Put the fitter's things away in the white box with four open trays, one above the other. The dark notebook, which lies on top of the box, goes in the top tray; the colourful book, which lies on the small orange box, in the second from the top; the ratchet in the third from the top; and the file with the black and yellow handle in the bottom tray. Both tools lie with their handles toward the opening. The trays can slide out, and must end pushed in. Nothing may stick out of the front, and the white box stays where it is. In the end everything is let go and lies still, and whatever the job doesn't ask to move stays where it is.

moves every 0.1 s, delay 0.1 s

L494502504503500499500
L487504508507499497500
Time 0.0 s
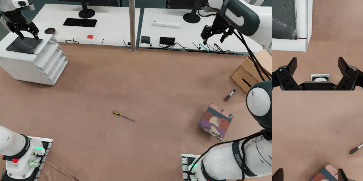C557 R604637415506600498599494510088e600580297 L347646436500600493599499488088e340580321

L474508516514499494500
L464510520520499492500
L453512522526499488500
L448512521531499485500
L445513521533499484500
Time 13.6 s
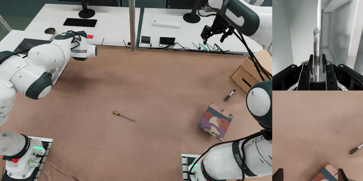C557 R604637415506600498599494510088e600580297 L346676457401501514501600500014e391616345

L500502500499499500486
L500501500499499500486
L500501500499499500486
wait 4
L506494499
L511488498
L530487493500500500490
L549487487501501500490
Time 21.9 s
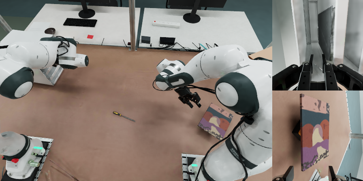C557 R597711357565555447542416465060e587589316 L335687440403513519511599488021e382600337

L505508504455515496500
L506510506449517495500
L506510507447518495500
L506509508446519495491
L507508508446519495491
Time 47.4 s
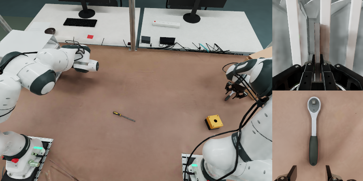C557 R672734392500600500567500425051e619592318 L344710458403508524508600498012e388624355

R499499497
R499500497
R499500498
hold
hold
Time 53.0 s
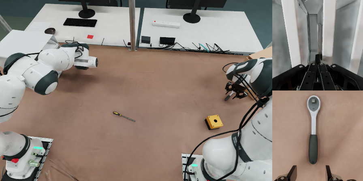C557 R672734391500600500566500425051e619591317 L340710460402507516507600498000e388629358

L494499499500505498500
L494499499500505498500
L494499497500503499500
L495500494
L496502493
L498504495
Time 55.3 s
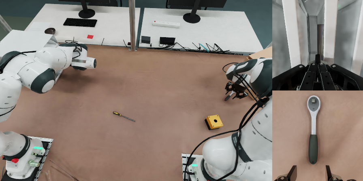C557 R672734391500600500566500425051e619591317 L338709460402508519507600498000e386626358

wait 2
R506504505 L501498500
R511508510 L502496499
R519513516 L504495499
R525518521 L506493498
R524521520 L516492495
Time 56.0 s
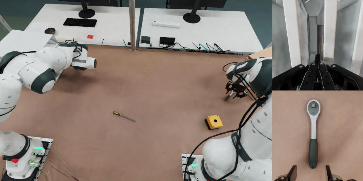C557 R675736394501600500566499425051e621594320 L339709460402508520508600498000e387626357

R521522518 L526491493
R515522513 L534490490
R509521509 L538490488
R504518507 L532492488
R502516506502500502500 L524494489
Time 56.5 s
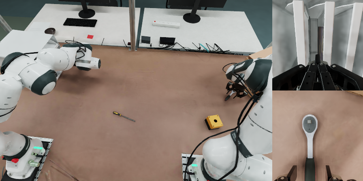C557 R680744397502600497566497425051e624600327 L350708459403508522508600500000e389626356

R501513506503500502500 L512496492498498500500
R501510506503500502500 L504497494498497500500
R501507507504499502500 L499497494498497500500
R501504507504499501500 L498497494498497500500
R501502507504499501500 L498497495498497499500
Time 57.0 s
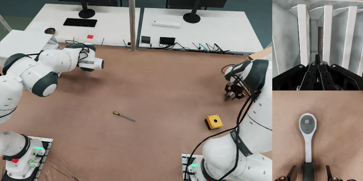C557 R680747397501600496565496424051e625603329 L354707458403508522508600500000e390627355

R501501507504499501500 L498497495498497499500
R501501506504499502500 L499496496498498500500
R501501506504499502500 L499496498
R501501505503499501500 L499497499
R501501503 L500498499
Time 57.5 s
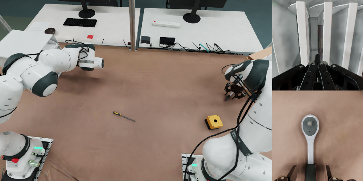C557 R680747398500600499566499425051e625603329 L353707457402509520508600498000e390627355

L501498499
hold
hold
hold
hold
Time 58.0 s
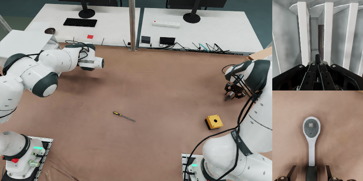C557 R680748399500600500566500425051e626603329 L354706457402508520508600498000e391627354

L498501499
L498501499
L498501499
L499501499
L499501499
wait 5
R500499499500500500480
R500499499500500500480
R500499499500500500481
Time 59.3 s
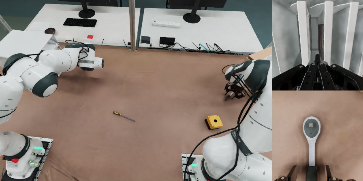C557 R680748399500600500566500425033e626603329 L353706457402508520508600498000e391627354

hold
hold
hold
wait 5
R500499500500500500470
R500499500500500500470
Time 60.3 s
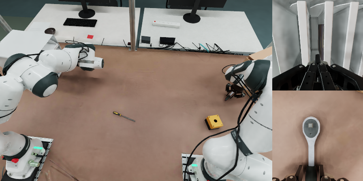C557 R680748398500600500566500425030e626603329 L353706457402508520508600498000e391627354

R500499500500500500471
R500500500500500500480
R500500500500500500480
R500499500500500500480
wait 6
R499489500
R499479500
R499458500
R498439499
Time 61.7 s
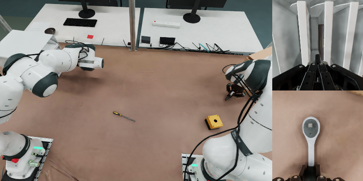C557 R681745399501600501566500425020e625601327 L353706457402508520508600498000e391627354

R489424498
R482417497499498500490
R459432496498494500490 L509500496502501497500
R440452494498491499490 L518501491504502495500
R420476492497489498490 L537501482507505491500
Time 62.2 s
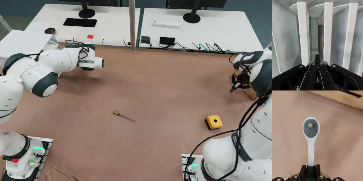C557 R674719402498600503570504429020e618591317 L355707457403509521509600499000e391625353

R407491493496487498490 L551502472510506488500
R402498494497486497490 L567502462513508484540
R403498496498486497490 L576502456515509481540
R407496498499486496490 L580502453515510480540
R410494498500486496490 L580502452516510479540
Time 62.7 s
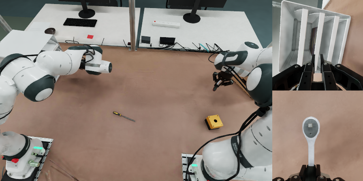C557 R636718403496600499583503444020e608585310 L382707447409522536529595513026e394618343

R412493500501486496490 L578503453516510479539
R413493501501486496490 L577504455516510479526
R413493501501486496490 L576504456516510479514
R413494502501486496490 L576504458516510479500
R413494503501486496490 L577503460516510480500
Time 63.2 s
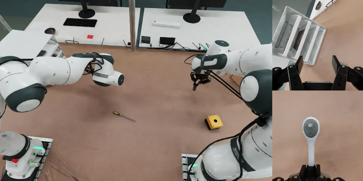C557 R600717405496600499593503462020e600583307 L415709429425536555556579526065e397609330

R413495504501486496490 L578502462516510480500
R413494507502486496490 L580501464517511481500
R413495510502486496490 L581499466518511481500
R413497512501487496490 L584498468519512481500
R412500514500487496490 L587498470520512481500
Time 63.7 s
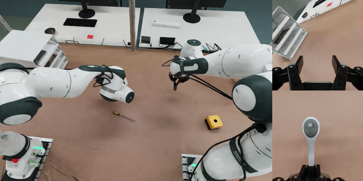C557 R564714405497600501598503482020e593584308 L445710412444541572578555530065e400608319

R411503515499487496490 L589499472520511481500
R410504517499486496490 L591501473520511481500
R412505518499487496490 L594504474520511481500
R414505518500487496490 L595506474521511481500
R422505518500489496490 L592507475520510482500
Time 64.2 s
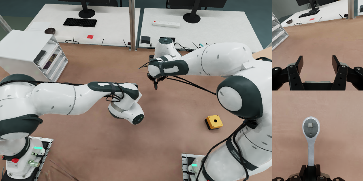C557 R529713407497600500600503503020e584589315 L477709396467536587593525525065e406614309

R429504517500491497490 L589506476520510483500
R442504517500493497490 L573506488517507486500
R452503516501494497490 L559504500516505488500
R466503515501496496490 L539503517513502492500
R474503513501498496490 L524503529511501495500
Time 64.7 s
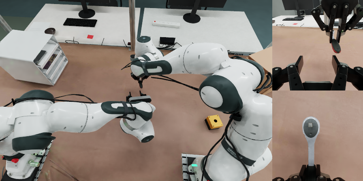C557 R506713409497600499599503516020e576597322 L502712387483528595599504516065e414627304

R485503511501500496490 L513502533508500497500
R493502509501501496490 L508502531506500499500
R498502508501502496490 L507502524505500499500
R501502507501502497490 L508501517504501499500
R501502506501502497490 L509501512504501500500
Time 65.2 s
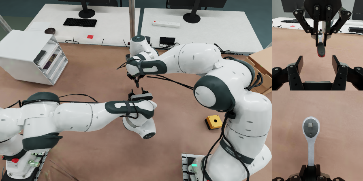C557 R502713410497600499598503518020e573600325 L503712394483524595598501518065e416632305

R501502506501502497490 L509501509504501500500
R500502505501502497490 L508501509504501500500
R499502504 L508501509504501500500
R499502502 L507502508503501500500
L505502506
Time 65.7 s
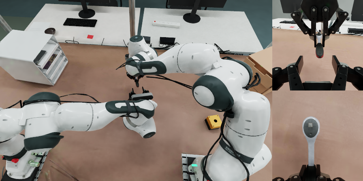C557 R502714412500600500599500517020e573601326 L504712395484523596599501516065e416633306

L502501504
R502499500 L501499502
R502498499 L499497500
R501498499 L499497499
R500499498 L498497499
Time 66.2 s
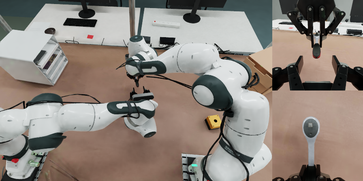C557 R503714412500600500599500516020e573601326 L506713397484521596599500516065e417636306

R500499498 L497498499
R501499499 L497498499
R501499499 L497498499
R501499499 L497498499
R501499499 L497498499
R501499499 L497499499
R501499499 L497499499
R501499499 L497500499
R501499499 L497500498
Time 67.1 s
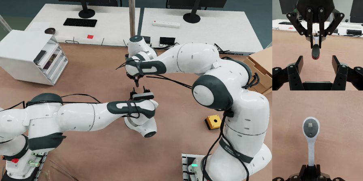C557 R502714412500600500599500517020e573601326 L506712397484521596599500516065e417635306

R501499499 L497501498
R501499499 L497501498
R501499499 L498501498
L499501498
L500500498
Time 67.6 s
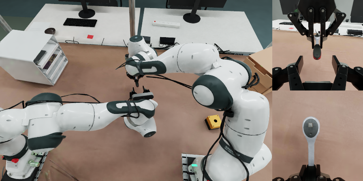C557 R502714412500600500599500517020e573601326 L505712397484521596599500516065e417635306

L501500498
hold
hold
hold
hold
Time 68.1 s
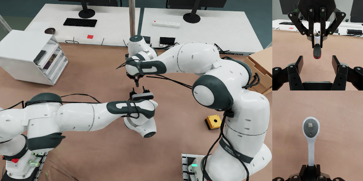C557 R502714412500600500599500517020e573601326 L505712396484521596599500516065e417635306

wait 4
L499503508
L498505516
L497507521500500500475
L498508524500500500475
L501507519500501500460
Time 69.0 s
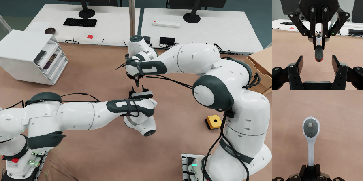C557 R503714412500600500599500517020e573601326 L503713400482522596598501518049e416635307

L505506512501502500460
L507505507501502500460
L505505504501501500472
R503501501 L503506504501500500479
R503500501 L503506505501500500479
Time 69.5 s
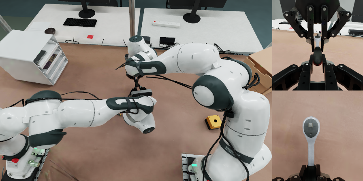C557 R502714412500600500599500517020e573601326 L503713402483522596599500517021e416635309

R503500501 L503505504501500500479
R503500501 L503505504
L502505504
L500504504
L499504503
R498499499499500501530 L499504503
